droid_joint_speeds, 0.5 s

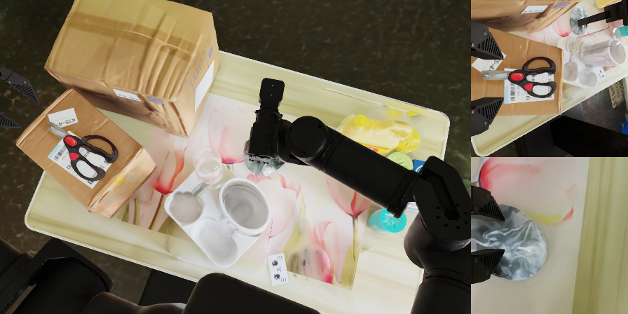R joints -78 -12 101 -80 -151 22 -66, 419 58 36, 9 3 -100, 18 -98 -1, 39. L joints 35 113 -22 -54 90 -66 -104, 278 533 253, -14 -62 -77, -97 23 -1, 52. Camera 149 34 1055, 23 8 -97, 34 -94 0

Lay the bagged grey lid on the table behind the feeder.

[-0.03, -0.02, -0.04, -0.05, -0.05, 0.01, -0.07, 0.61, 0.00, 0.00, 0.00, 0.00, 0.00, 0.00, 0.00, 0.52]
